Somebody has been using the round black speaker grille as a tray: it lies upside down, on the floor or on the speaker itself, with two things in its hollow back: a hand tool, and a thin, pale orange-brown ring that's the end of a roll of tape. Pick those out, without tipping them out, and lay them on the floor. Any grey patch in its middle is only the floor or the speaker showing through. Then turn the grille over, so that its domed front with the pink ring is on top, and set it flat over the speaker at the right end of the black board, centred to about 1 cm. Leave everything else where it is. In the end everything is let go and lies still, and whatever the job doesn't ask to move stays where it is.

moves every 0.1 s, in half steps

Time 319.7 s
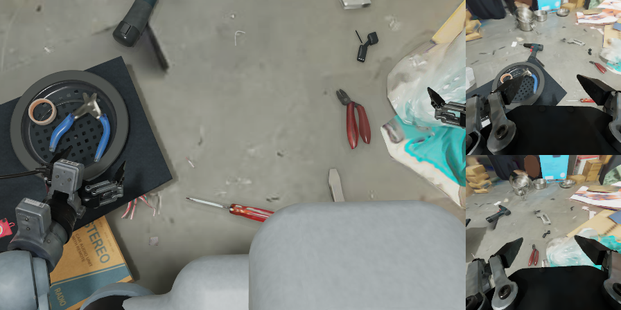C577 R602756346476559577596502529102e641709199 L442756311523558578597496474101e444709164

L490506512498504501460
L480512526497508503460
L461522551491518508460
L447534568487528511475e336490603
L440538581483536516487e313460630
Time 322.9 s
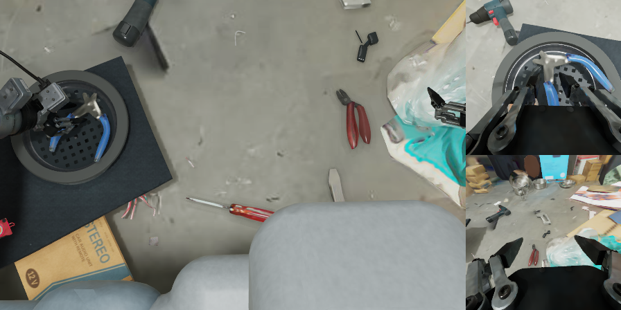C577 R602756346476559577596502529102e641709199 L419801343542585531560500420039e391703235

L499500502500500500462
L500500500500500500481
L500500500500500500482
L500500500500500500481
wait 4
L500492500
L500484500
L510464501
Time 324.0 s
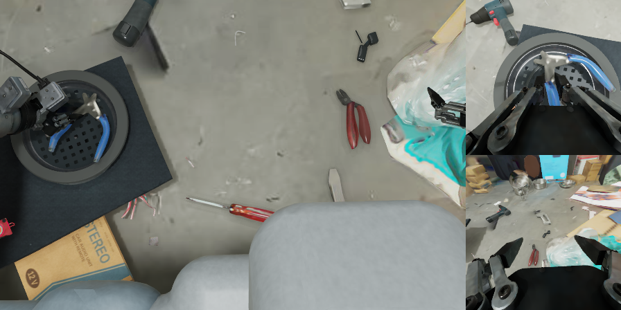C577 R602756346476559577596502529102e641709199 L419799343542585531560499420020e391702235

L520448504
L557442510502504499490
L588448513502506499490
L625462515502512499490
L638472520502518499490
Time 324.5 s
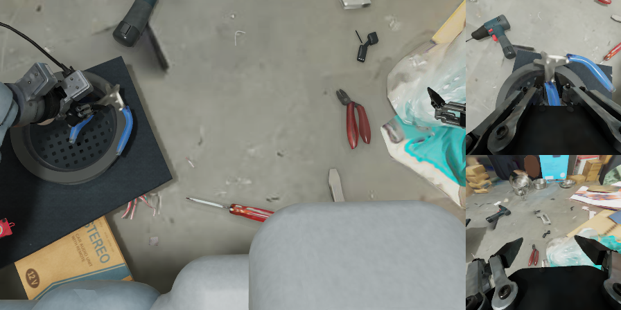C577 R602756346476559577596502529102e641709199 L437789345543585529557500418020e391702237

L646482519502520499490
L642486520502520499490
L645498518503524497490
L642508520501524498490
L632532517501522498490
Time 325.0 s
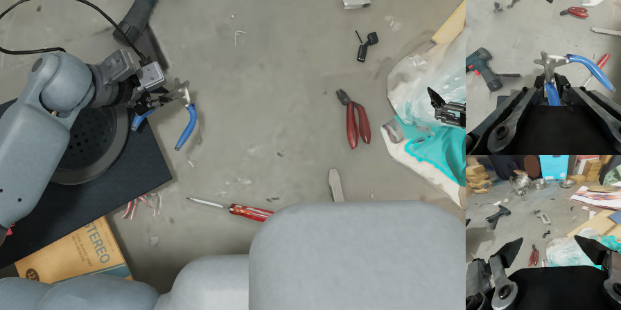C577 R602756346476559577596502529102e641709199 L472790349548585521540500408020e401716250

L622550516501522498490
L597584509500520500490
L578602510500520500490
L545624504498516499490
L524632505498514499490
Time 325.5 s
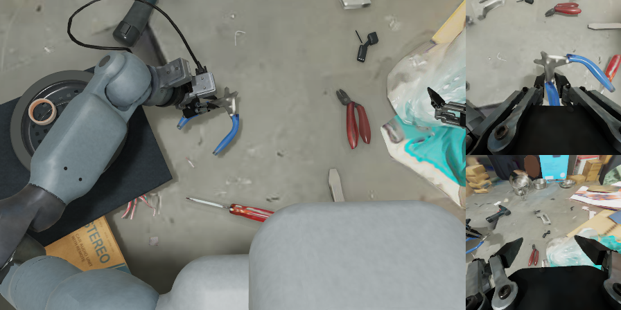C577 R602756346476559577596502529102e641709199 L493813351552584513523501403020e415728262

L502632501498506501490
L498622499498502501490
L494600500
L492584500
L493556502e535518508
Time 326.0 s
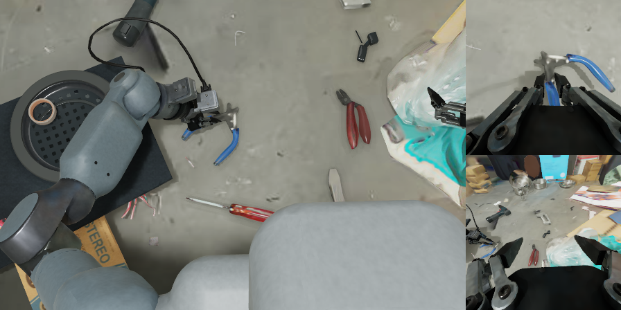C577 R602756346476559577596502529102e641709199 L493839351552585511520500402020e426735266

L496540501e528514504
L499522502
L498516501
L499506504500500500522
L501500504500500500522
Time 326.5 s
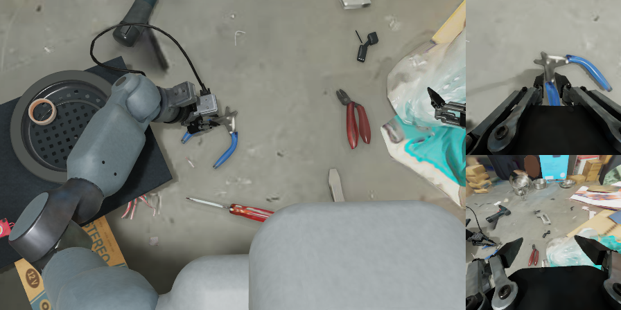C577 R602756346476559577596502529102e641709199 L492843351552585510520500402021e430737267

L501498502500500500519
L501500498500500500506
hold
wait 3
L500482500
L500464500
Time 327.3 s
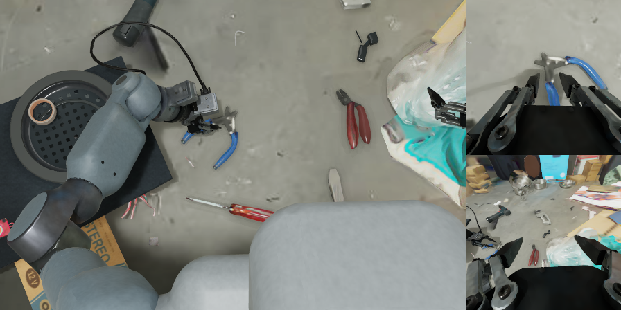C577 R602756346476559577596502529102e641709199 L492841351552585510520500402040e428736267

L501418502
L504382501502502501500
L505356505505510505540
L509350505506516508540
L496348507507522512531
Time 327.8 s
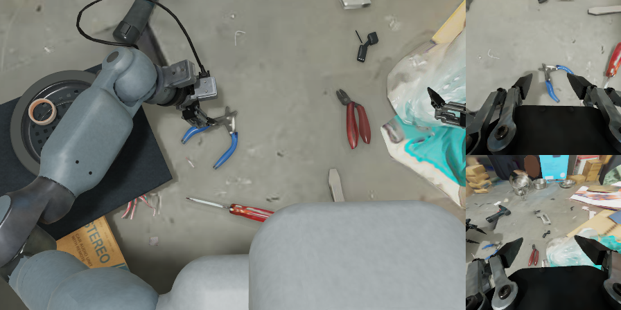C577 R602756346476559577596502529102e641709199 L491813350547588507514500401074e416728265

L480352505506524516512
L451366505505524518500e453438526
L427378502507526519500e450428521
L394410499507526521500
L376434498506528523500
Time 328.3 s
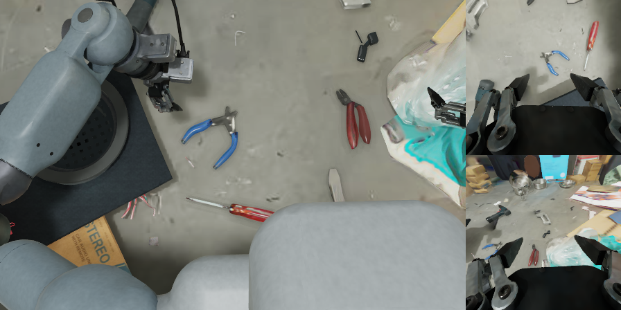C577 R602756346476559577596502529102e641709199 L473785349533594501491504401081e404711269

L364466495504526524500
L360482496504526524500e454428487
L357494491504524522500e455430481
L353498491504524522500
L355500490502522521500
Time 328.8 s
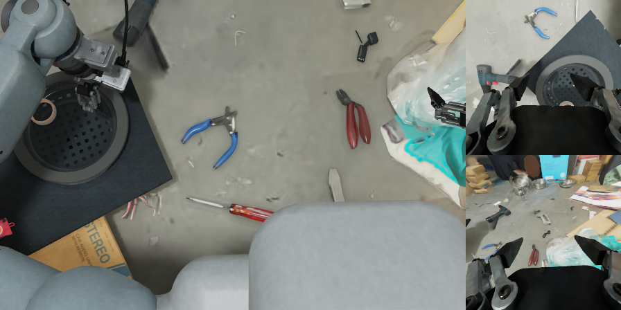C577 R602756346476559577596502529102e641709199 L441781347515599500469504405081e394697265

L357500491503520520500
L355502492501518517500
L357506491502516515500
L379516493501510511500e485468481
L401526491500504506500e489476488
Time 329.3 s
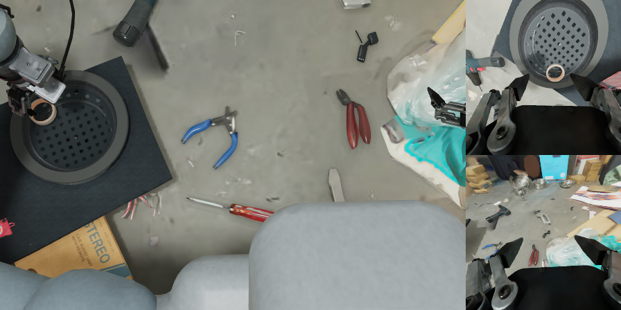C577 R602756346476559577596502529102e641709199 L405784345501600500453501412081e389689258

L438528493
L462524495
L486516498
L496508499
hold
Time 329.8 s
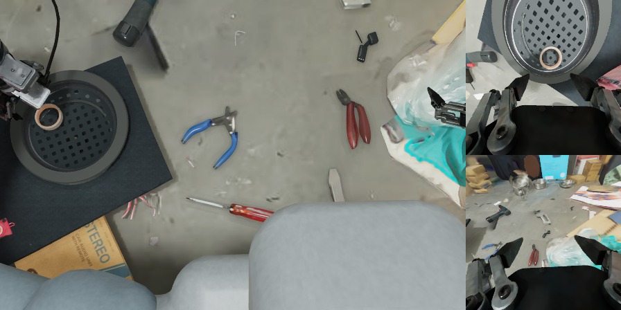C577 R602756346476559577596502529102e641709199 L398787344500600500453500412081e389688258

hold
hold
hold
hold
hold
